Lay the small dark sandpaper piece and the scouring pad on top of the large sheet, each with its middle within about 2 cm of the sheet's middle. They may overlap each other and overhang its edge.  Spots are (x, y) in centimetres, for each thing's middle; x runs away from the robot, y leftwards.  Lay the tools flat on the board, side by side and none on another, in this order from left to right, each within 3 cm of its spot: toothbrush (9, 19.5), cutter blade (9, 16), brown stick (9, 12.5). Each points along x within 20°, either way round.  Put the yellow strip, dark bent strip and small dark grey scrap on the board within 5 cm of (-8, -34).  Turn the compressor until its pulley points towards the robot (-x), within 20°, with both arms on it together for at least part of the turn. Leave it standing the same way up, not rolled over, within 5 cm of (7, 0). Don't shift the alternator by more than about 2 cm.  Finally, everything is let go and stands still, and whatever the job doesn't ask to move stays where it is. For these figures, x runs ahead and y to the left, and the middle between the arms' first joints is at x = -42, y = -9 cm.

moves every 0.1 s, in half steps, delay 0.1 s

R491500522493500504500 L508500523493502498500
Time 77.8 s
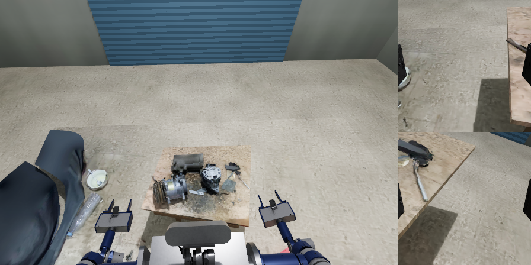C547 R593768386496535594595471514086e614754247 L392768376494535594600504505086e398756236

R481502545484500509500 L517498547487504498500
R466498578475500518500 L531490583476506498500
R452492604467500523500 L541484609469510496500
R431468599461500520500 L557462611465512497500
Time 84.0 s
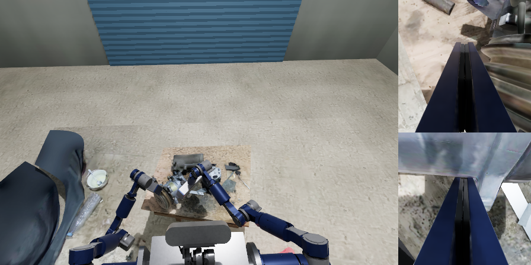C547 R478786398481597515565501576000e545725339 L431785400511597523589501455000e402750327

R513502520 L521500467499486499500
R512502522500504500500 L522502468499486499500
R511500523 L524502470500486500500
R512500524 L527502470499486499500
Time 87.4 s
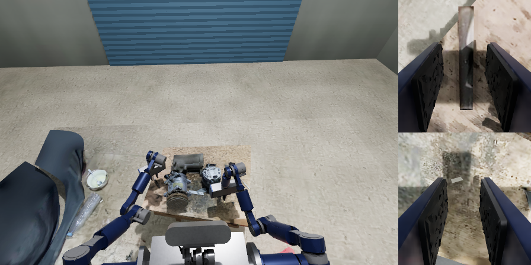C547 R533791389499600502597500523022e566746334 L424792428489598516583500555030e420726346

R521506499499508499500
R506502500
hold
hold
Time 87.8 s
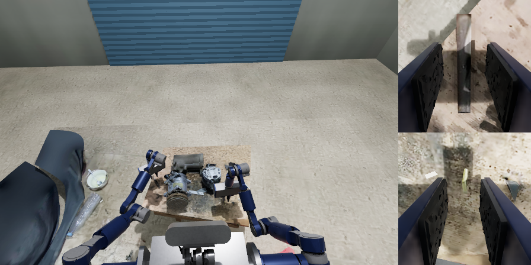C547 R537792389500600501599500517022e568747333 L424791429489598516583500555030e420725347

R499522499500504500500 L500524500
R500544497500508500500 L500548500
R502542496497508500500 L501544499
R501532499499506499500 L501532499
R500520500 L500522500
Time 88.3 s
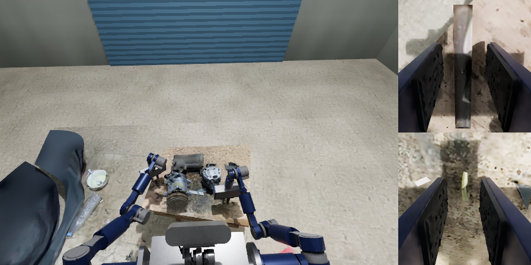C547 R537799389500600500599500512022e568749331 L425799429490598516583500556030e420726346

R500512500 L499512501
R500510500 L500510500
R500510500 L500510500
R500506500 L500506500
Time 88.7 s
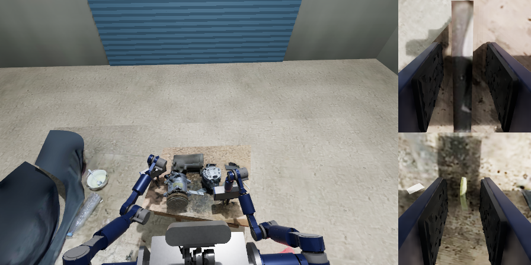C547 R537802389501600500599499512022e568750330 L425802429490598516583500556030e420726346

hold
hold
hold
R500500500501500501478 L500500500500502500470
R500500500501500501478 L500500500500502500470
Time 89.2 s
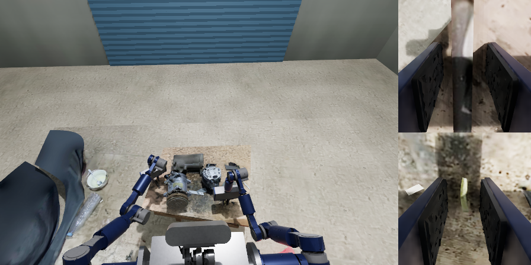C547 R537802389501600500599499512012e568750330 L424802429489598516583500556022e420726346

L500502500500500500487
L500502500500500500487
L500500500500500500487
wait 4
R505492482 L501480499501502499490
R510482464 L503460497
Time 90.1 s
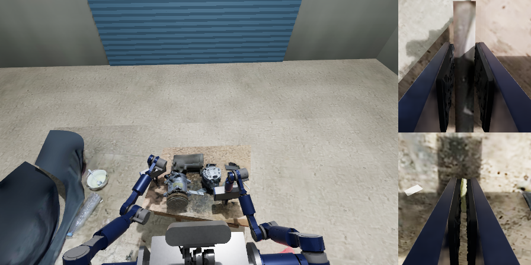C547 R538802388500600501599500511003e569751329 L424801428489598516584500555013e420728345

R542482445499488499498 L515456472502524490490
R572484433499478499498 L529454451505548479490
R577494439500476500498 L533474439507558475490
R574500450500478500498 L538496429508562473490
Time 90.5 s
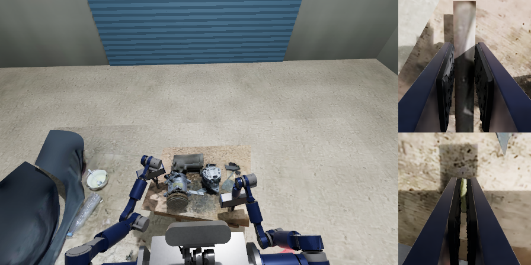C547 R548799376500600500598500522003e577756323 L429792422504598521594489532013e418737339

R545514472500488500498 L532522443506550478490
R516526491 L521546455503536483490
R506516497 L511544476500518492490
L502534493
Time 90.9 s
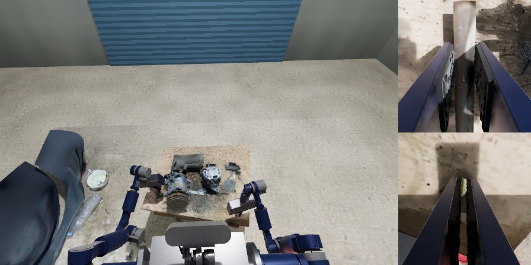C547 R556802371500600500596500529003e585760317 L435798411525595519597475499013e413747330

L500516500
hold
hold
hold
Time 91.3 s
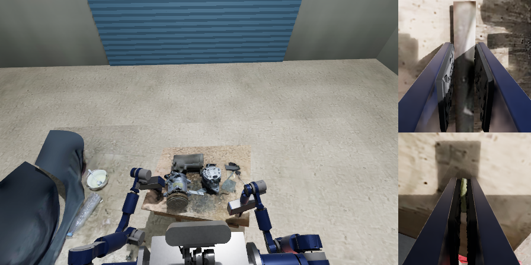C547 R556802370500600500596500529003e586760317 L435801410526595518597474498013e412749328

hold
R500500500500498500531 L500498500500500500514
R500498500500498500531 L500498500500500500511
R497478500500500500515 L500484486500500500506
R497460503 L501470475
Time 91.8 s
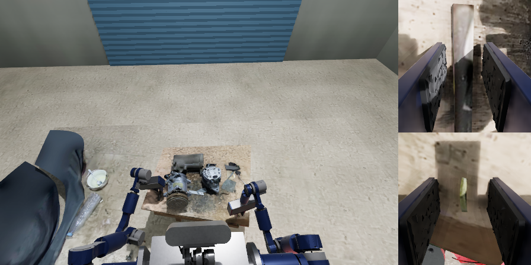C547 R556802370500600500595500530033e585760317 L435800410526595519597474498024e412749328

R465456524514518509500 L508442465506510500500
R432456541526536516500 L517414462510520499500
R409472552537546523500 L528404466516536499500
R396490559542550527500 L536394474523546498500
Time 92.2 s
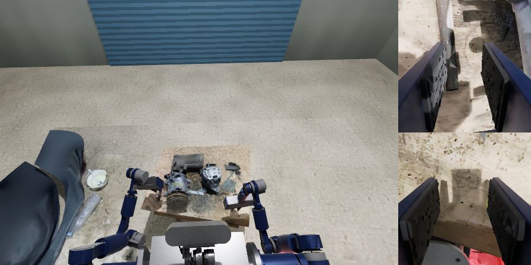C547 R546793377493599515599505512033e578760316 L437786403528594521596474486024e413750327

R393492561543552528500 L545398475526554498500
R396494559544554527500 L549404471530562500500
R395492560544554527500 L551414469531564498500
R398494557543554526500 L551420469531564498500
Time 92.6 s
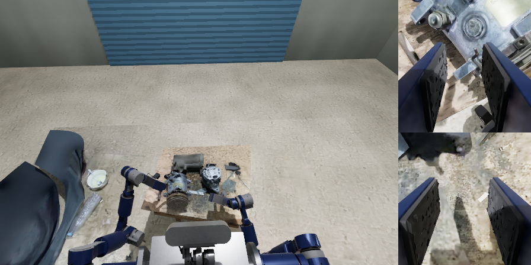C547 R524791391488585551593528476033e564761299 L447764397540588525579481442024e412747330

R403494555540548523500 L548430469528560498500
R410496551536544521500 L543436473527554497500
R432494536526530516500 L532454481520538498500
R457494524517518509500 L522472488511526500500
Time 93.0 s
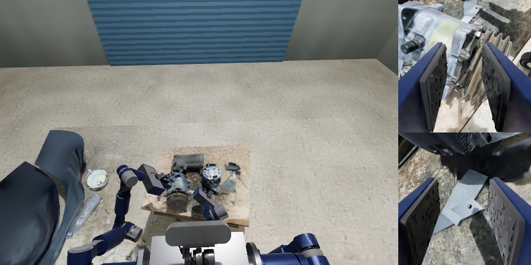C547 R504790402497565576573553457033e550756288 L457749391552582524547496412024e410744334

R478498512507508504500 L509486495506514500500
R494500503 L501496499
hold
hold
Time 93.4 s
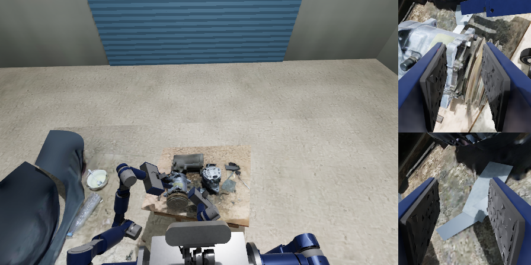C547 R500790404500562579569557456033e545753288 L459746390554581522539500408024e409743336

hold
R499522517501502499467
R496544534500506500467
R496540534500504500491
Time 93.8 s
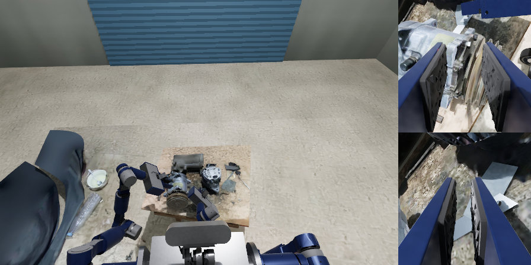C547 R500793407501561579569557455005e545753290 L459746390554581522539500408024e409743336

R499526531
R499518520
R498514510
R498512504
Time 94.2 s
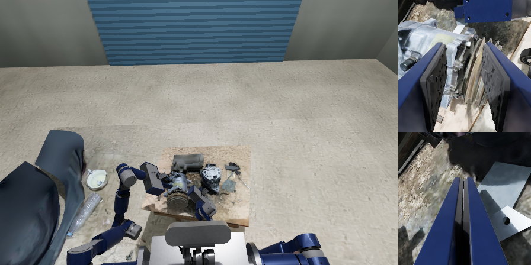C547 R499799412502561579568557454000e544752295 L459746390554581522539500408024e409743336

R501510501
R500506500
hold
hold
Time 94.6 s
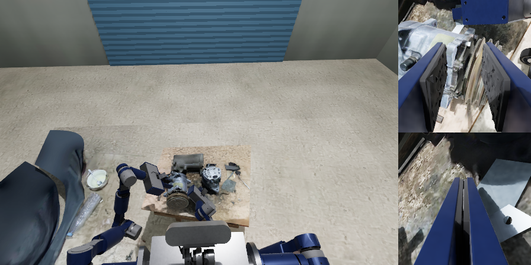C547 R499799413501560580568558455000e544752296 L459746390554581522539500408024e409743336

hold
R502504487
R502506473
R501502469
R501502466
